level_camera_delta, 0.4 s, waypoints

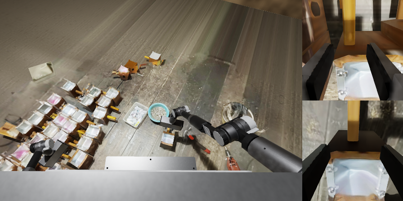R 138 1060 345, 0 100 0, 97 0 -25, 44. L -594 1056 146, 1 100 0, 46 0 89, 28. Base. Camera 1238, 0 87 49, 100 0 0

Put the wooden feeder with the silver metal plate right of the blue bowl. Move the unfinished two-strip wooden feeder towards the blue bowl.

R499552502500499500499 L502541499500501500499 B500500500
